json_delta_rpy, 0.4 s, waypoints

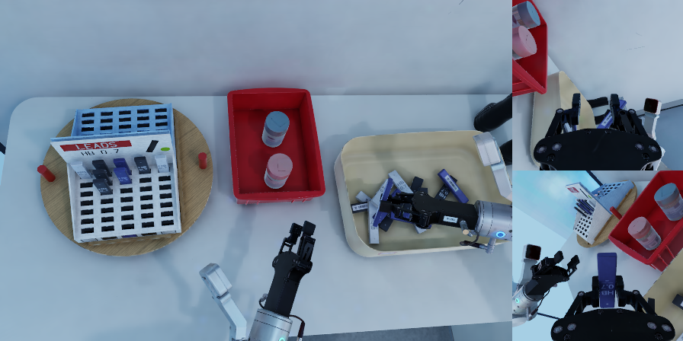R 499 -96 188, 26 93 -27, 65 -37 -66, 19. L 452 57 180, 93 -36 4, -15 -29 94, 35. Camera 300 203 868, 35 -10 -93, -3 -99 10

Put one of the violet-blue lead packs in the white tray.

{"right": {"position": {"x": -9.3, "y": 20.7, "z": -1.7}, "rotation": {"roll": 13.3, "pitch": 8.1, "yaw": -8.4}, "grip": 0.08}, "left": {"position": {"x": -5.0, "y": -24.9, "z": -7.4}, "rotation": {"roll": -12.2, "pitch": -5.4, "yaw": 2.1}, "grip": 0.51}}
